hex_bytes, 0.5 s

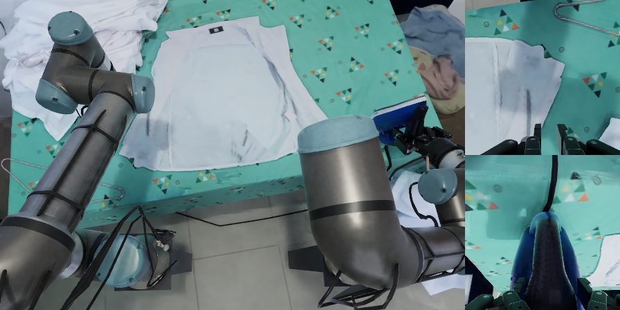R 511 878 377, -23 59 77, -96 -3 -26, 65. L -324 840 442, 0 100 0, -100 0 -2, 21. Camera 1013, 0 95 32, 100 0 0

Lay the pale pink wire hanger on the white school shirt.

7F77FB6578068027F9002800800800800800800BFB
